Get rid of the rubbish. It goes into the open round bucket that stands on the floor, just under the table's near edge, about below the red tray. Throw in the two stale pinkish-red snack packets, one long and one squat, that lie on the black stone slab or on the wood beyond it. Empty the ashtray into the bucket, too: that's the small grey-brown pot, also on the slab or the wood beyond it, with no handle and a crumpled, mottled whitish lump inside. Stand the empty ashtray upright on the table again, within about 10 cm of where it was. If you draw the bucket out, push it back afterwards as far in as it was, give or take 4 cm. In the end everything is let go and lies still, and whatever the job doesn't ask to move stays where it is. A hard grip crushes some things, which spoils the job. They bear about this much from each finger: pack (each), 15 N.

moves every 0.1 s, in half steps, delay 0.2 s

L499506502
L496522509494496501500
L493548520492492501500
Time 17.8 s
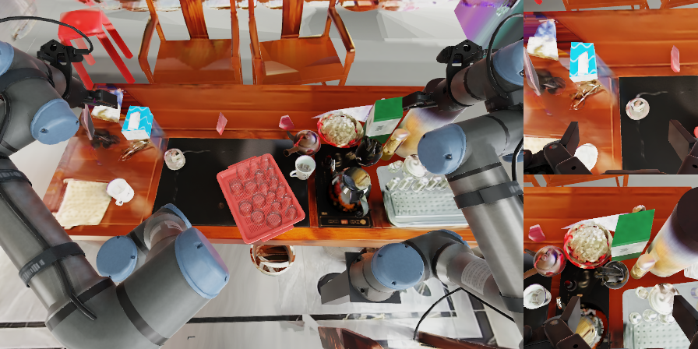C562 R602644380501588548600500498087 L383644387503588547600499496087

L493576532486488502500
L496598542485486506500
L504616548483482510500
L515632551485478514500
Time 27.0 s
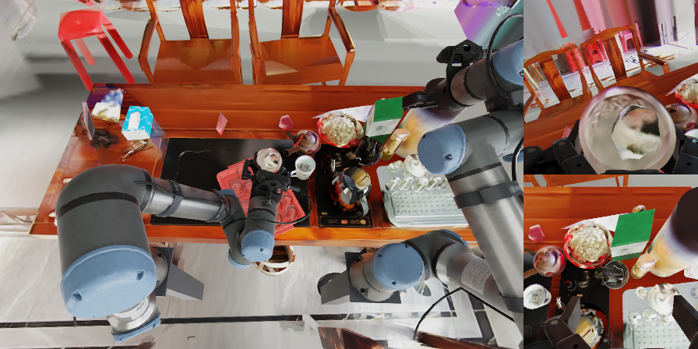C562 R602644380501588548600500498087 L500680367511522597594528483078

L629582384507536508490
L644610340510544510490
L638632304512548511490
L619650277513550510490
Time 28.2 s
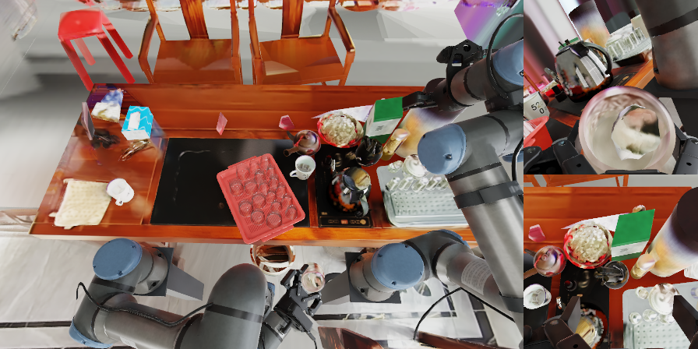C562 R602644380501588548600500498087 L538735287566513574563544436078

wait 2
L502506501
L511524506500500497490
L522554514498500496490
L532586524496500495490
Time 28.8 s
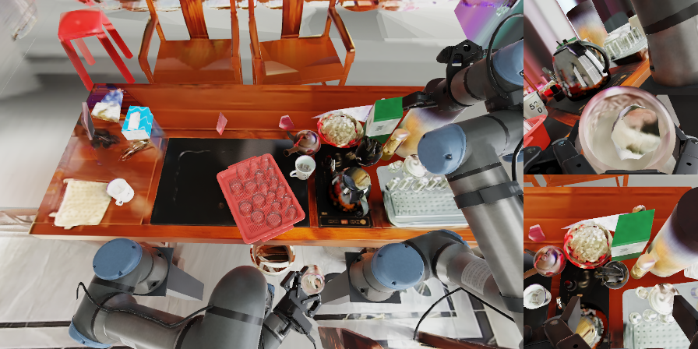C562 R602644380501588548600500498087 L538736287567513574562545436078

L536614532496500495490
L536638542498500493490
L529660549496500492490
L515678556496502492490
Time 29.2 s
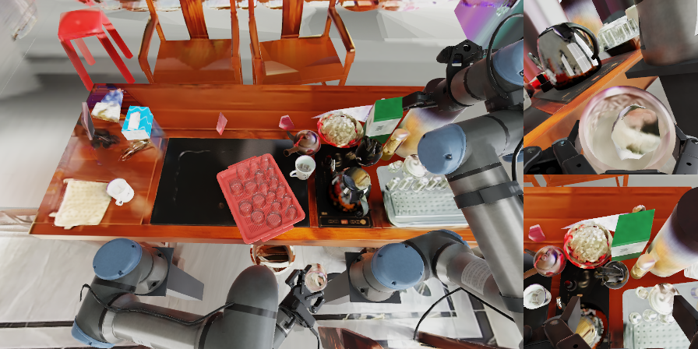C562 R602644380501588548600500498087 L543751291567512573564541435078

L499692562497502490490
L480700567497500490490
L455704567498500489490
L433700563498500489490
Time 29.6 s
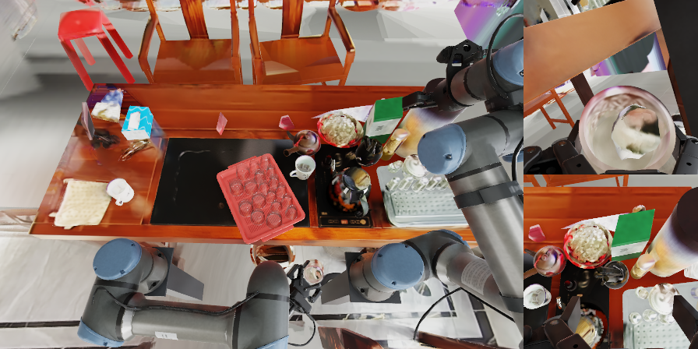C562 R602644380501588548600500498087 L546778299568510572565537434078

L413692557498500489490
L397678551500500490490
L383660543500500490490
L376642532502500491490
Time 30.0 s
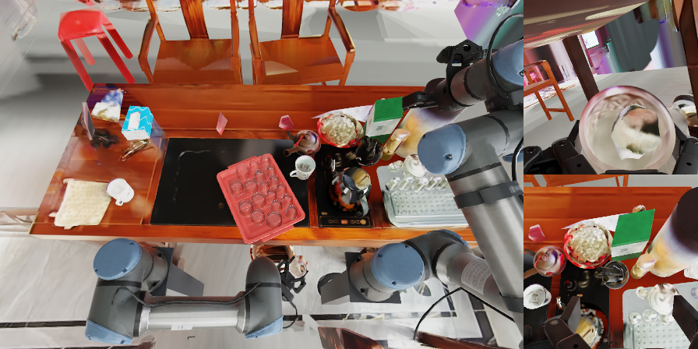C562 R602644380501588548600500498087 L534818312569505573568530433078

L378618524500500493490
L386598515500500493490
L401576509
L423554503501500496490
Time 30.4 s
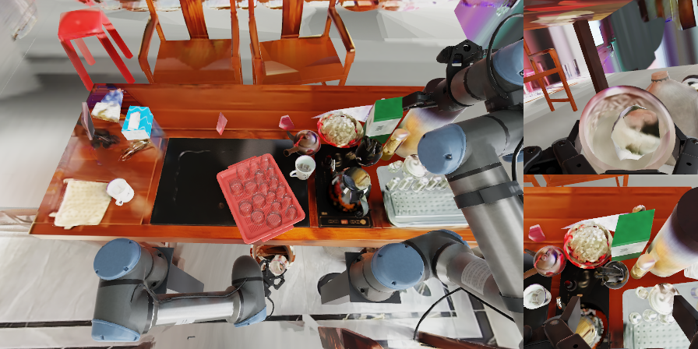C562 R602644380501588548600500498087 L516841317569501573570527433078

L450532500
L477514500
L493504500
hold
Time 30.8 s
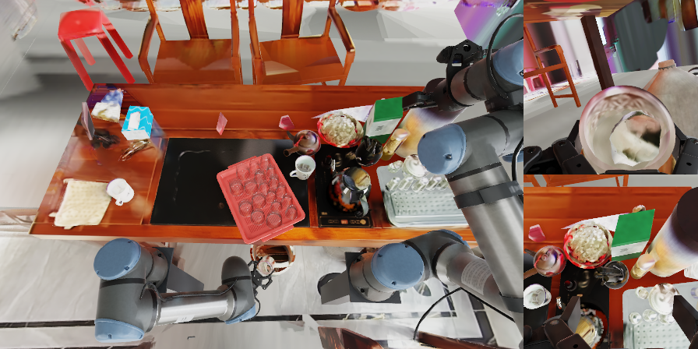C562 R602644380501588548600500498087 L501852318569499573570525434078

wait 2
L502500517500498497490
L512498564502490491490
L519492626504480481490
L514484675508470476490
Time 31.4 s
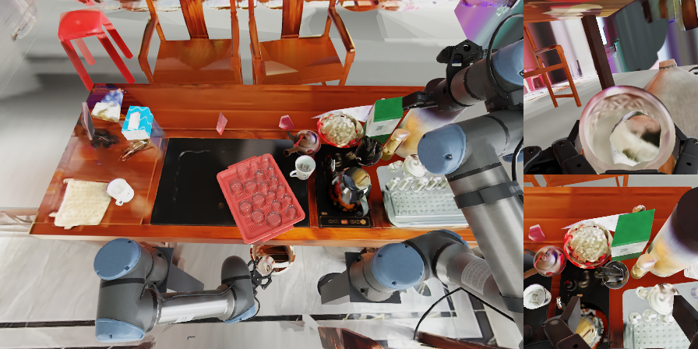C562 R602644380501588548600500498087 L501852320568498573571524434078

L498476693511468476490
L486474676512472481490
L480482624510482487490
L487492558504492495490
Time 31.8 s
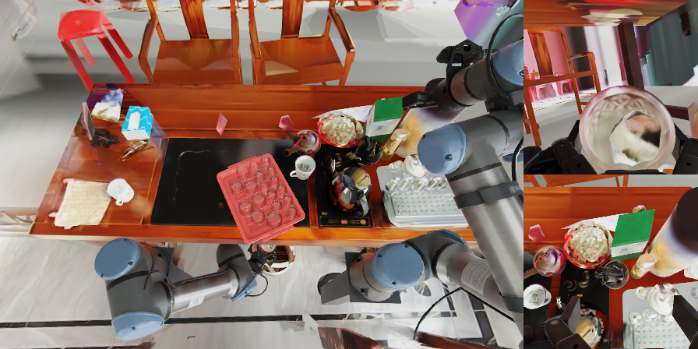C562 R602644380501588548600500498087 L503848350554485583584516449078

L495500514
hold
hold
hold
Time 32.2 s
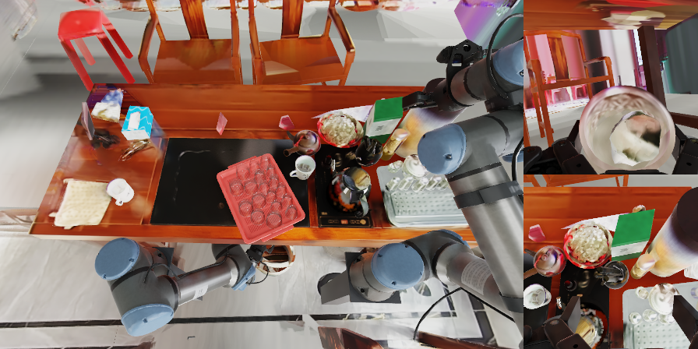C562 R602644380501588548600500498087 L501847361548481586588515454078

hold
L500500500517494528490
L500500500531488555490
L500500500544482578490
L498502499543482577490
L502500501544482575490
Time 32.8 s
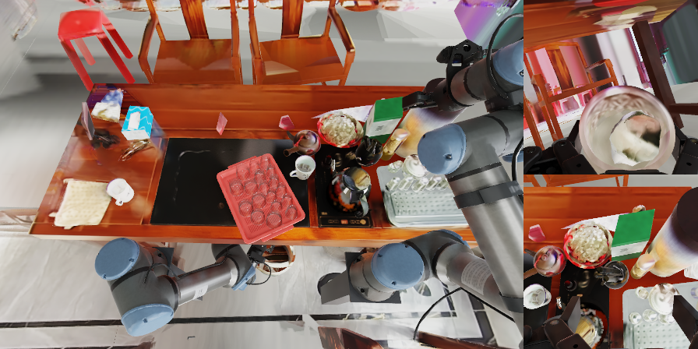C562 R602644380501588548600500498087 L501847361548481586584538461078

L498502499543482577490
L498502499543482577490
L498502499542484578490
L500500500543484577490
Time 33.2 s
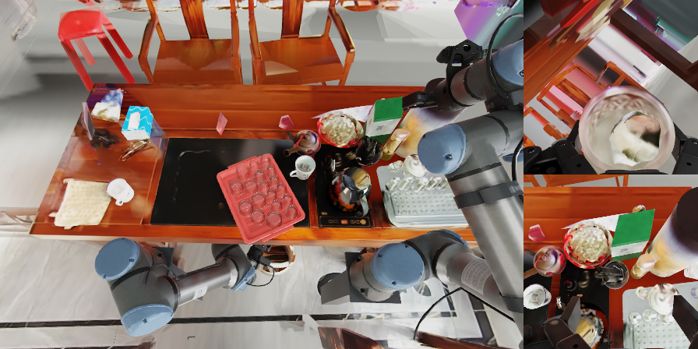C562 R602644380501588548600500498087 L501847362548480586558580486078

L500502500543484577490
L500498500544482575490
L498502499543482577490
L498502499543482577490
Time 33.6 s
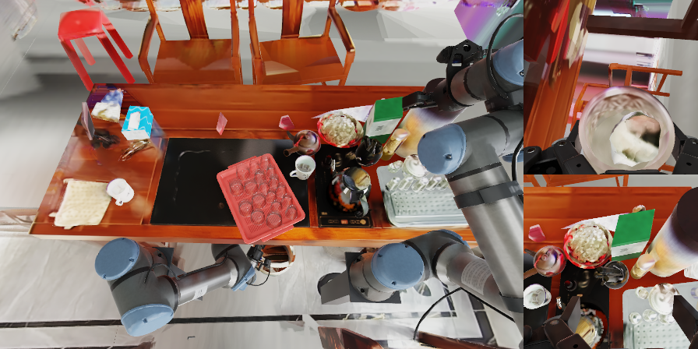C562 R602644380501588548600500498087 L501847362548480585519597512078

L500502500543482577490
L498502499527488550490
L497502500510494523490
hold
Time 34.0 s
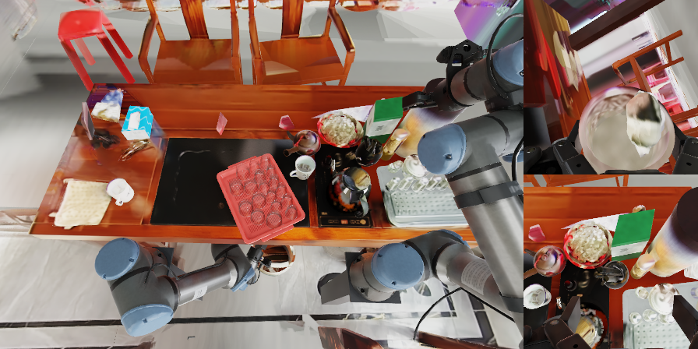C562 R602644380501588548600500498087 L501847362548480586466586539078

hold
hold
hold
hold
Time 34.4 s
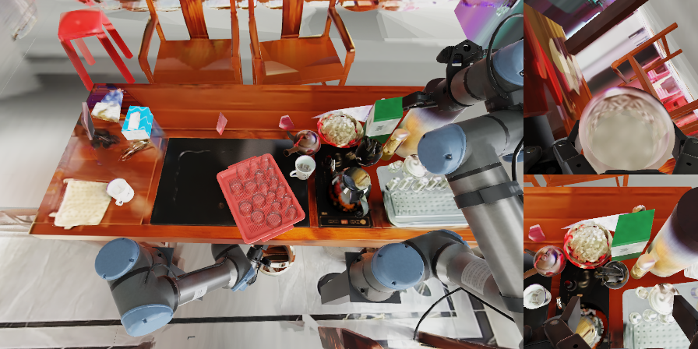C562 R602644380501588548600500498087 L500847362548481586461583540078

hold
hold
hold
hold
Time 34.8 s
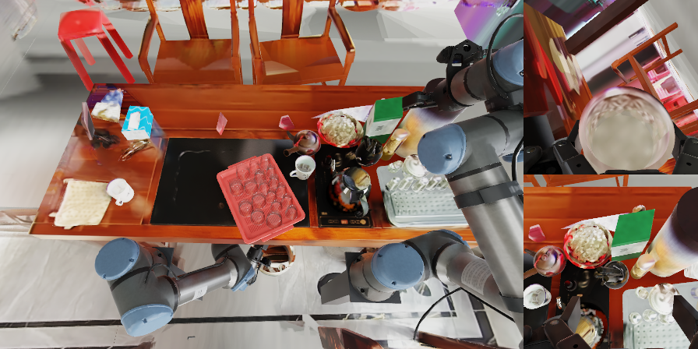C562 R602644380501588548600500498087 L500847362548481586461583540078

hold
L506502479497506498490
L519506427488516489490
L531512361474530481490
L530512315465538474490
L514510304461542476490
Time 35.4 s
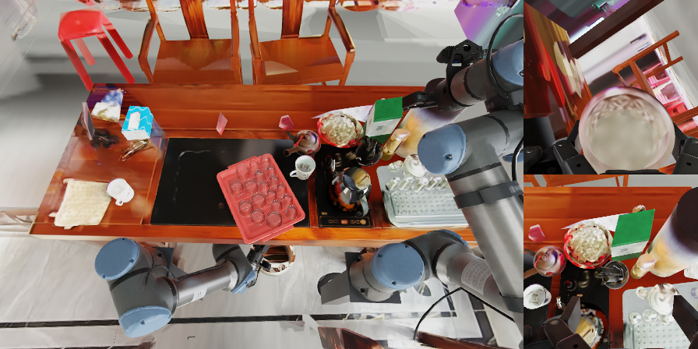C562 R602644380501588548600500498087 L502848354552483584467586538078

L502504327466536479490
L494502381477524488490
L495500446489510494490
L497500488
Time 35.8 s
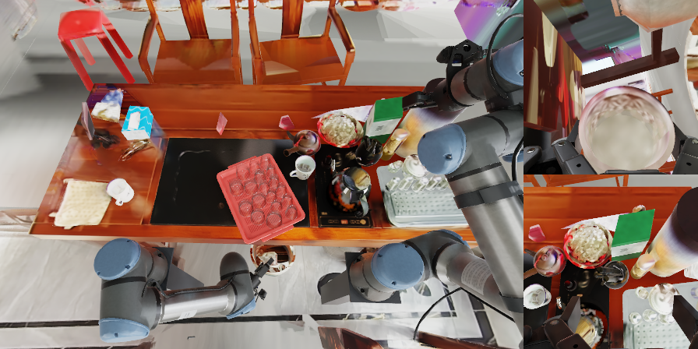C562 R602644380501588548600500498087 L505849322569492572487596523078

hold
hold
hold
L506498499
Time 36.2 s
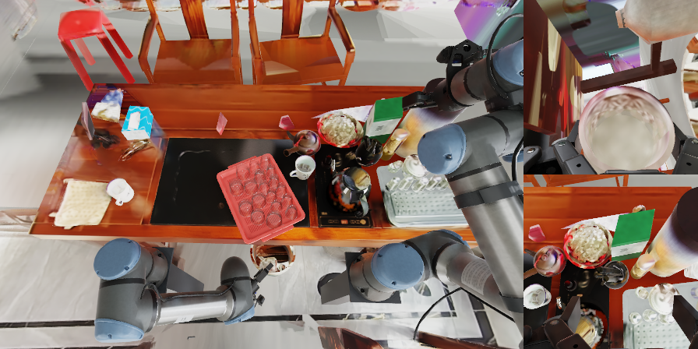C562 R602644380501588548600500498087 L504849318571493571489597521078

L524486498494500498490
L550468497489502494490
L576446494483502492490
L594426490480502490490
L608404483475500486490
L612384476472500484490
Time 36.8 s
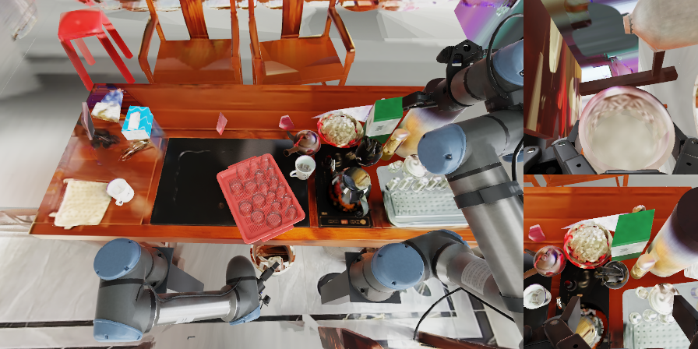C562 R602644380501588548600500498087 L514842317571495570493599514078

L612364466469498482490
L604346458469498482490
L591328448467498481490
L573316442467498481490
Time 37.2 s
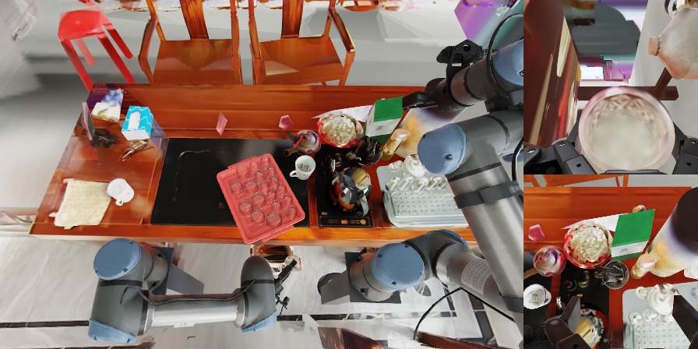C562 R602644380501588548600500498087 L534821313570501571503600496078

L553308439467496481490
L529308437470496480490
L508310439473496480490
L491320441474496481490
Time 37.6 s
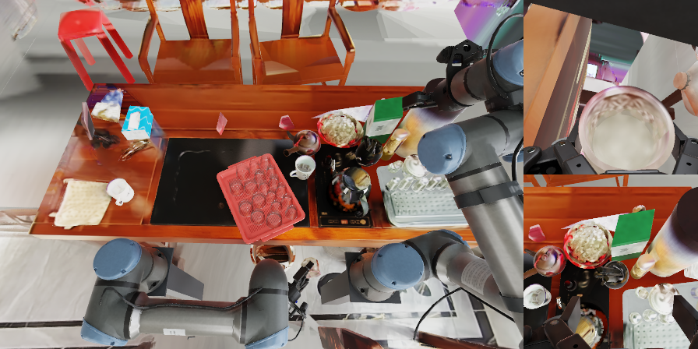C562 R602644380501588548600500498087 L546792304570507571513597478078

L475336449476494482490
L465352457479494484490
L459372465482496487490
L460396473486498489490
